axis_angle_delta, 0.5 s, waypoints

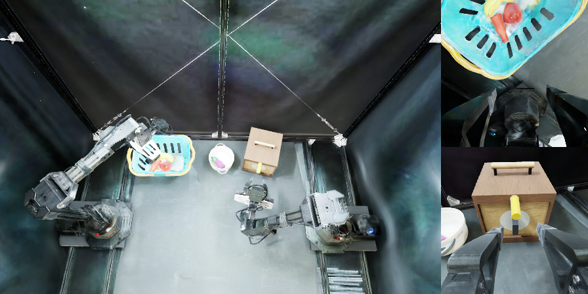R 164 -159 141, 95 -24 -20, -24 -97 2, 40. L 210 284 254, -2 2 -100, -66 -75 0, 62. Camera -222 7 1252, 43 -1 -90, 1 -100 2

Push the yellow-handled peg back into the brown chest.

done
